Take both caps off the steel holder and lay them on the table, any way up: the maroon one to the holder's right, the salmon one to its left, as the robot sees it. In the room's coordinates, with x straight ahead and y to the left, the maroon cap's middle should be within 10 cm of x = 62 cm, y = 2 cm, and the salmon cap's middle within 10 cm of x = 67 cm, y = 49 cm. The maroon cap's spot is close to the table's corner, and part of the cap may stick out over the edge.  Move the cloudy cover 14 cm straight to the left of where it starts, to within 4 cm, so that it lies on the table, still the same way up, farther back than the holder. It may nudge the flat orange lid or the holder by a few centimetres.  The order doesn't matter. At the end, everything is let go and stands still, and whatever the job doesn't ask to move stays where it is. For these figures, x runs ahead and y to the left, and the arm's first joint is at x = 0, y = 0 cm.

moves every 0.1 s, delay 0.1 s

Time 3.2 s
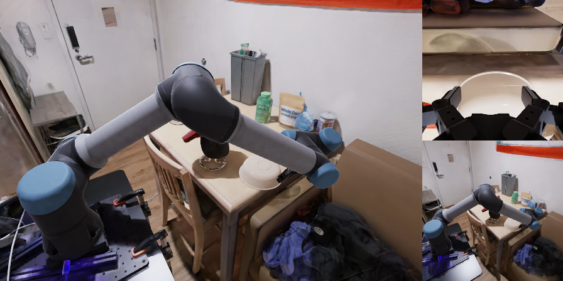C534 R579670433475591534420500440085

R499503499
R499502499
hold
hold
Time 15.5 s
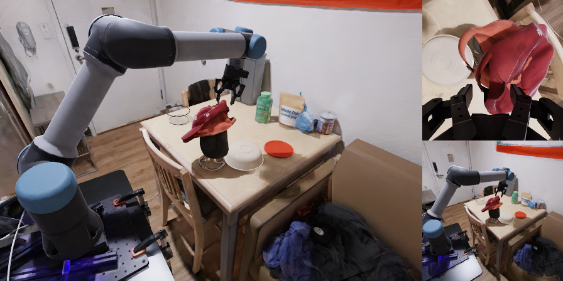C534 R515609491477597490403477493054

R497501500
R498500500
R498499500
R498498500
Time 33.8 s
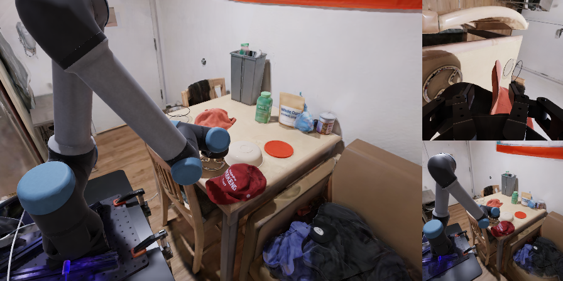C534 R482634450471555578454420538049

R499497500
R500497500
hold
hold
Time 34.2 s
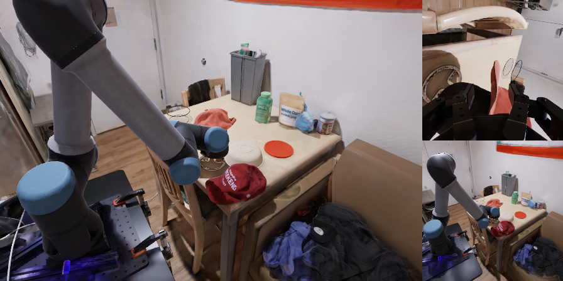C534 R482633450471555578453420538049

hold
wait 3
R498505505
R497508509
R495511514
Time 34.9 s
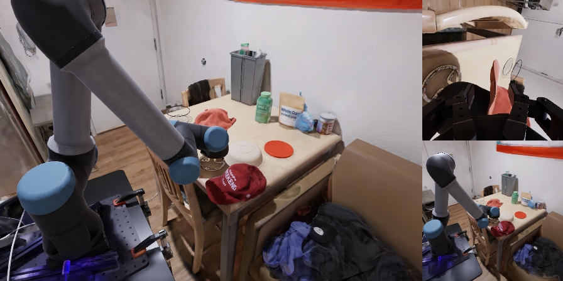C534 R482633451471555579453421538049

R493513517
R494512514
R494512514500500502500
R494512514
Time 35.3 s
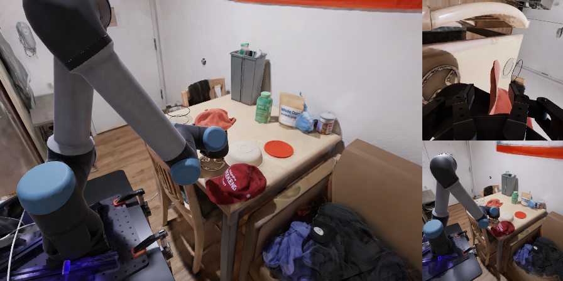C534 R481636455471555579453420538049

R493512514
R494512514
R494511513
R495510512
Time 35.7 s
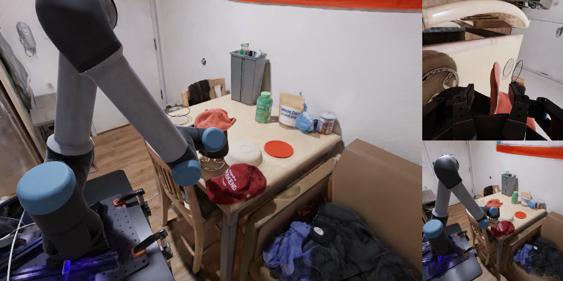C534 R480638457471554579454420538049

R496508509
R496507509500500500490
R496507508500500500490
R496507508500500500490
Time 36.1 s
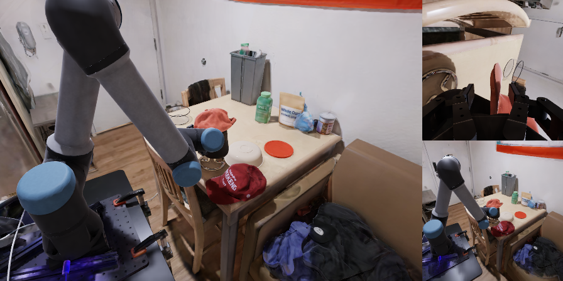C534 R479639459471554579454420538049

R496507508
R496507508
R496507507
R497506507
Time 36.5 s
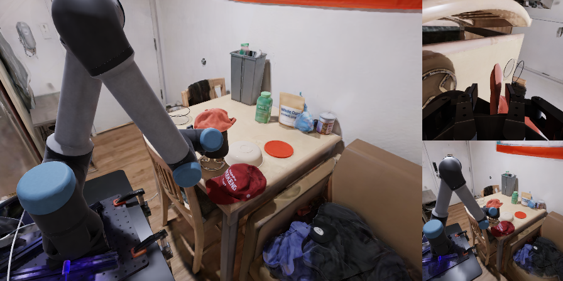C534 R478641461471555579454420538040

R497506506
R497505505
R498505505
R498504505
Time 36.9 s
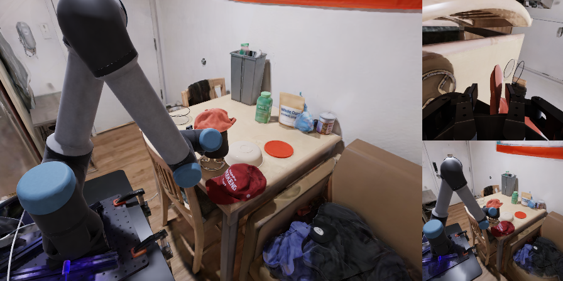C534 R478641462471555579454420538040

R498504505
R498504504
R498504504
R499504504
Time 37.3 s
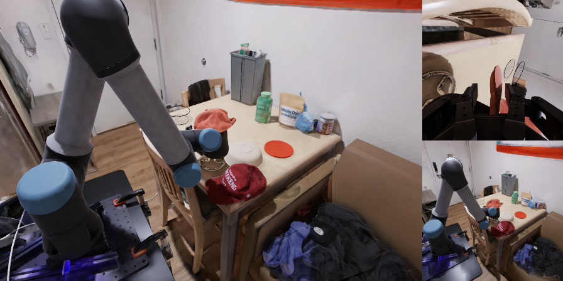C534 R477642463471555579454420538040

R499504504
R499504504
R499504504
R498504504
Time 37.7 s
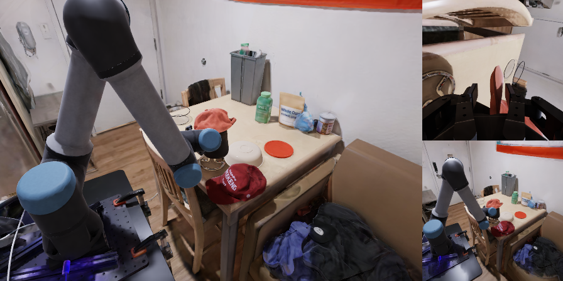C534 R477643464471555579454420538040

R498504504
R499503503500500500460
R499503503500500500460
R499502502500500501460
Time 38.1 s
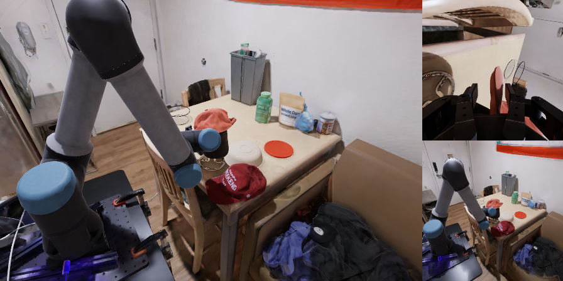C534 R477643465471555579454420538035

R499502502
R500502501500500501470
R500501501500500500484
hold
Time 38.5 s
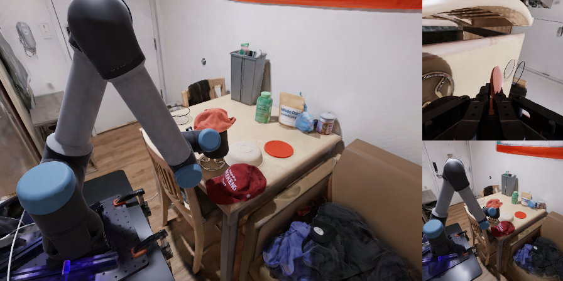C534 R477643465471554579454420538003

hold
hold
hold
hold
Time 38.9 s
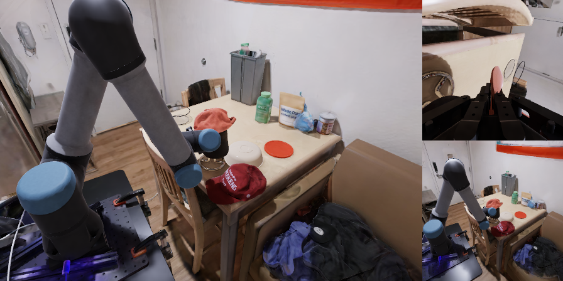C534 R477643465471554579454420539002

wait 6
R495480506
R490459512
R485440519
R482426524
R480425528497499497498
R479427530493499495498
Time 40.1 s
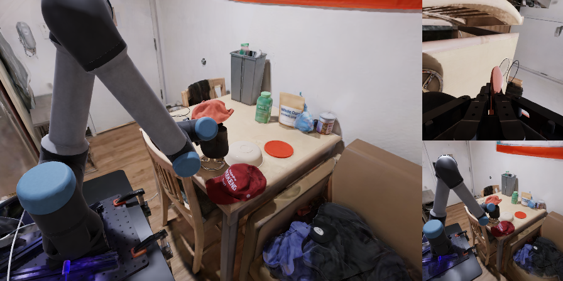C534 R472628470471555578454420539002

R479434530488499490498
R480440531483498487498
R480446531480498484498
R480449532477498482498
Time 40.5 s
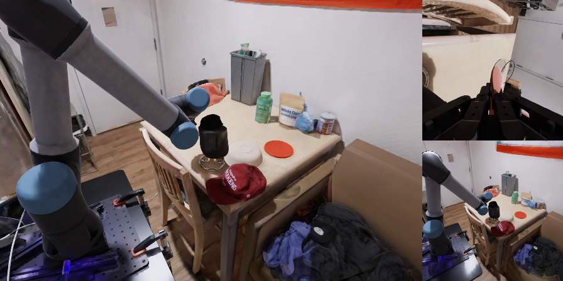C534 R468615477474566571448429547002

R480451532476498482498
R479451533476498481498
R484461525482498485498
R489471518488499490498
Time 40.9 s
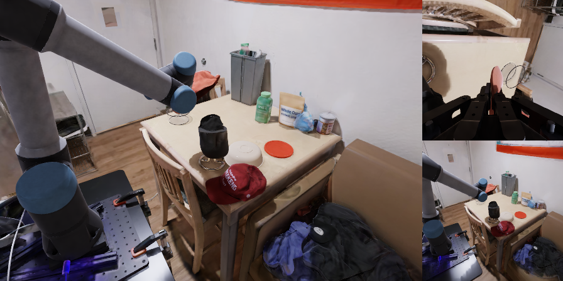C534 R463604485485583554437450559002

R494481511494499494498
R497488506497500497498
R499492503
R500494502
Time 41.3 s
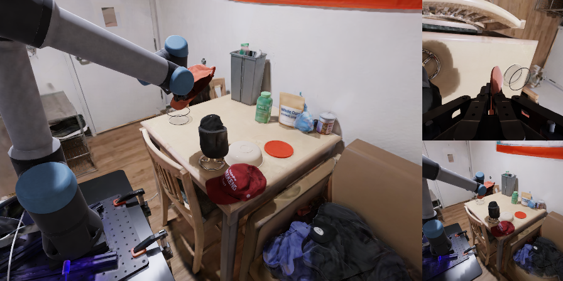C534 R461602487487585550435455561002

R500495501
R500496501
R500498500
hold
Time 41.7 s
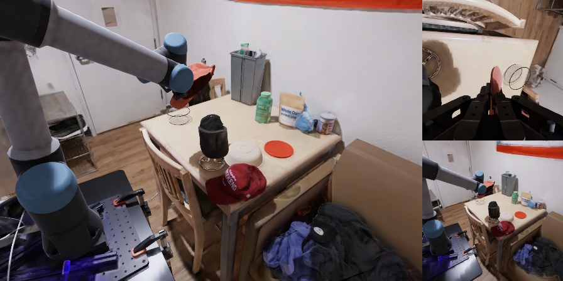C534 R461600487488586550435455561002

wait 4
R502504501
R504511504495500500498
R507522508489501499498
R511535513481501498498
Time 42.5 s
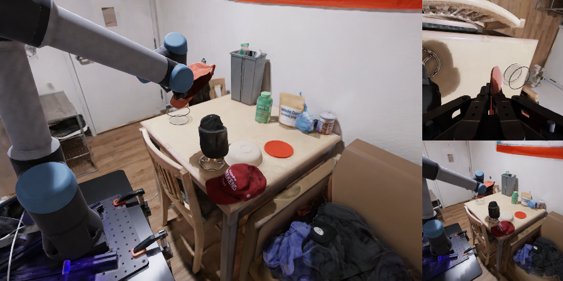C534 R462602488488587548435457562002

R514549519474502496498
R515561523467501494498
R516571527462501491498
R514578530457500487498
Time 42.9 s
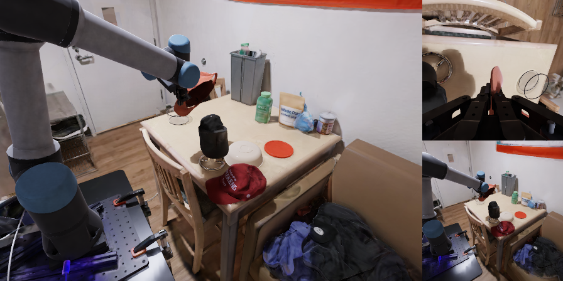C534 R466615493493597525434477572002

R512581532454498482498
R509582535453496477498
R505579538454493473498
R500575541455490470498
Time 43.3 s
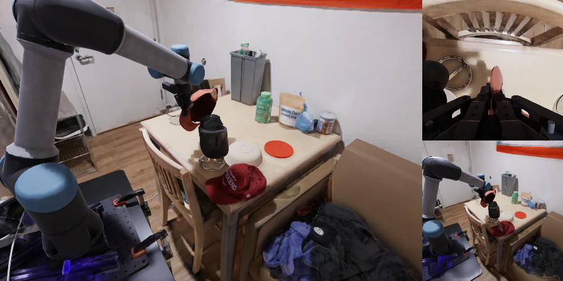C534 R469632499506599491432510573002

R495570544458487468498
R490563546462485466498
R485556547467483467498
R481548546472482468498
